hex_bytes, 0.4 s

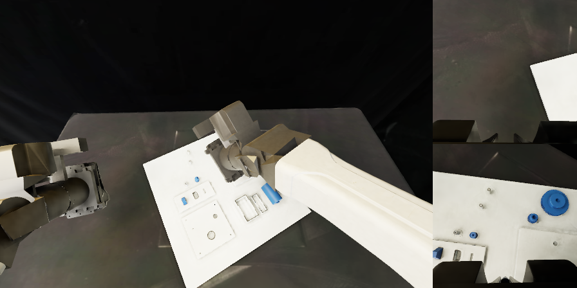R 24 455 214, -31 85 43, 80 -1 60, 9. L -284 441 137, -13 82 56, 98 0 22, 21. Camera 553, -1 83 56, 100 1 0

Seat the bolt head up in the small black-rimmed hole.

7504BC7D0903787679FFF800800800800800800B45
